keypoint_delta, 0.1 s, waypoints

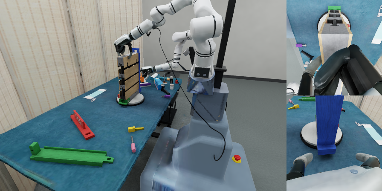R -21 370 1237, -54 46 -70, -83 -14 54, 89, tips -5 72 142, -12 149 152, -15 87 76, -34 79 72, -51 80 66. L -118 158 978, 8 97 25, -94 -1 34, 50, tips 4 86 131, 20 131 151, 21 87 84, 37 78 73, 54 80 67. Camera 486, 0 40 92, 100 1 0

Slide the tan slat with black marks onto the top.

R500500500504501498496499503t500500500i500499500 L501500500545500484451500517t500500500i500499500r500500500
